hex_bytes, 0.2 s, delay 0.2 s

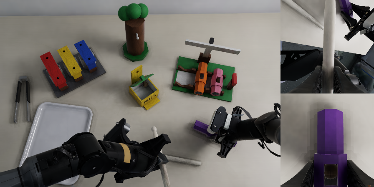R 247 831 234, -36 91 18, 44 -1 90, 38. L 46 640 111, 65 76 7, 66 -61 44, 14. Camera 856, 0 91 41, 100 0 0

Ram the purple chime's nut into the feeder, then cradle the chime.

87B8027AF83A82D8A5B7C800800800800800800FFF
